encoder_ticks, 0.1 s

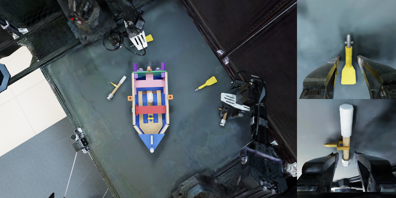R joints -52 38 -9 0 90 0, 297 -232 20, -39 -33 -86, 63 -77 1, 29. L joints 35 -2 53 0 38 129, 139 270 13, 0 0 -100, 10 99 0, 30. Camera -4 -55 863, 5 8 -100, 85 -52 0
1457,2483,1951,2044,3071,2044,29,2444,2028,2655,2048,2480,3520,30

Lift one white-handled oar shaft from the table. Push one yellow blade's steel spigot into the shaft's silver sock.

1457,2491,1955,2044,3071,2044,29,2444,2028,2655,2048,2479,3520,29
